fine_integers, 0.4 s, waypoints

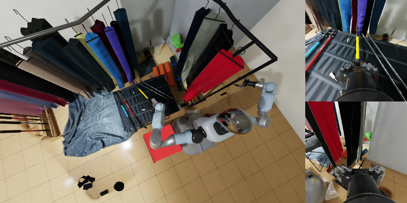R 294 -580 212, 71 39 -59, 48 -88 0, 104. L 549 416 76, 62 19 -76, 29 -96 0, 25. Camera 219 509 1412, 21 -9 -97, -42 -91 0
29377,-58001,21163,-25396,-6565,-12838,10360,54891,41590,7629,-28191,-4217,-10422,2478

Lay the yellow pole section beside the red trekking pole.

29377,-58001,21163,-25396,-6565,-12838,10360,49562,55775,6603,-29001,-1787,-10791,0
